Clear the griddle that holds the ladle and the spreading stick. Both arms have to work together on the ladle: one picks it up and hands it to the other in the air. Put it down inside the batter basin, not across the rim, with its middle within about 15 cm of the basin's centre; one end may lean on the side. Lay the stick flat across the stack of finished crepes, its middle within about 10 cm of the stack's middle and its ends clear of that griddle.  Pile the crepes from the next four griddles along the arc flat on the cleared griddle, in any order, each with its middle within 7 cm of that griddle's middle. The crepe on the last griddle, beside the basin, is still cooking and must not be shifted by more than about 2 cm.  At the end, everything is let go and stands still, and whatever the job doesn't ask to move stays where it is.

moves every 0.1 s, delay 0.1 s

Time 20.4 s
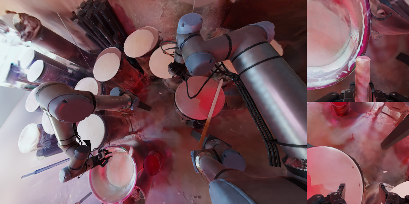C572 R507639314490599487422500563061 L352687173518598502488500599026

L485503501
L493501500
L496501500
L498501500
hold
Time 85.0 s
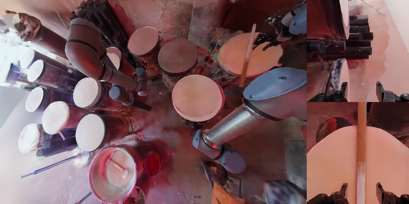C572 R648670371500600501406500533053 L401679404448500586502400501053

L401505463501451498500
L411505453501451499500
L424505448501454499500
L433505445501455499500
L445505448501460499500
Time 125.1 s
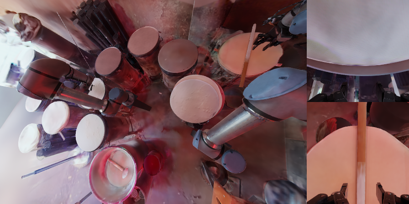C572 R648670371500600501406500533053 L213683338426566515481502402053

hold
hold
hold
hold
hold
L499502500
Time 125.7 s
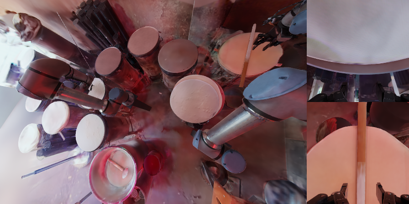C572 R648670371500600501406500533053 L213682338426565516481502402053

hold
hold
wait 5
L502500502500500499500
L506499507501500497500
L513499516502500494500
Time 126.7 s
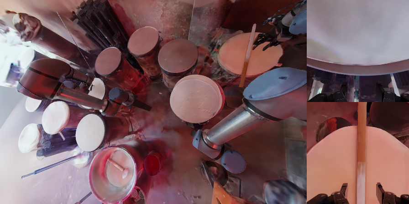C572 R648670371500600501406500533053 L213683338427566515481502402053

L523497526503500491500
L534498535504500487500
L546498543505500484500
L558498548505500480500
L570498550504499478500
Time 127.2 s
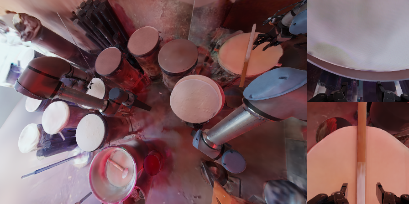C572 R648670371500600501406500533053 L222683348435574518482508402053

L581497549503498475500
L591497545502497473500
L600497538500496472500
L607497530498495472500
L611497521496494472500
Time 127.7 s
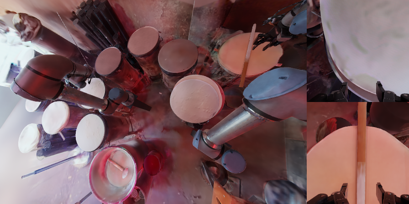C572 R648670371500600501406500533053 L248682362457588519488515402053

L613496511494493473500
L612496502492492475500
L608496493491492477500
L601495486490492479500
L592495480489492481500
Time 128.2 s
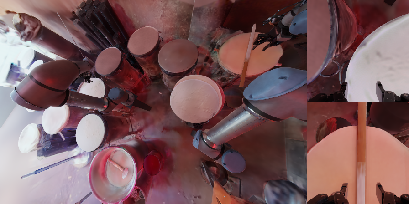C572 R648670371500600501406500533053 L281681364481598510499510400053

L581495477489492484500
L569496477490493487500
L555497479491495490500
L540498484493496493500
L526499489496498496500
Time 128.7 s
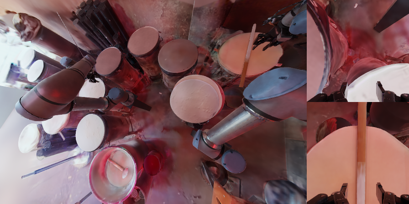C572 R648670371500600501406500533053 L302679358496600499506499400053

L515499494497499498500
L508500497
L504500498
L502500499
hold
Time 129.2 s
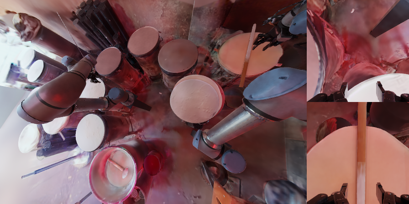C572 R648670371500600501406500533053 L306679356498600496507496400053

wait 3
L504507498497500499500
L514524492487502497500
L528546481473505495500
L542564465455510495500
L549571446439516498500
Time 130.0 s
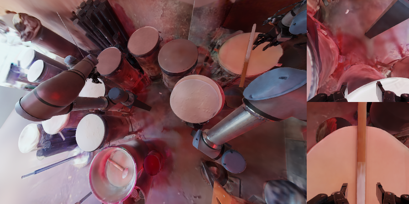C572 R648670371500600501406500533053 L310686353500598482504482402053

L547562430426523505500
L535541422418530513500
L518514426417538521500
L500487440421543527500
L488468461430545529500
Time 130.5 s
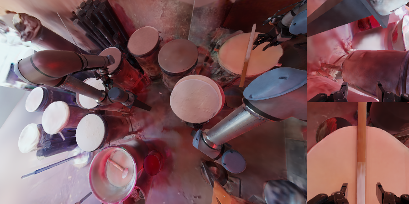C572 R648670371500600501406500533053 L322701332478555420488417446053

L482460482442542527500
L483464496457534521500
L488474502472523514500
L493484504484514508500
L497492503492507504500
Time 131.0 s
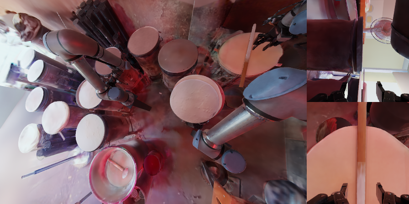C572 R648670371500600501406500533053 L318692327441504420499400496053

L499496501496504502500
hold
hold
hold
hold
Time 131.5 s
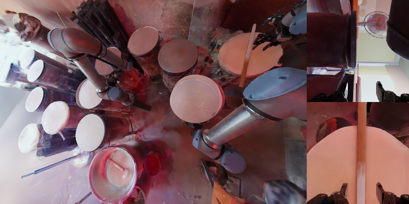C572 R648670371500600501406500533053 L317691328438500422501400499053

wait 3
L488504496
L467510488
L457513483
L462512485
L473508489
L484505493
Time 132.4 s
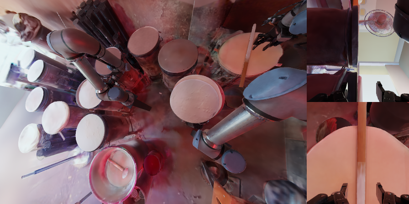C572 R648670371500600501406500533053 L308693324438500422501400499053

L492502497
L496501498
hold
hold
hold
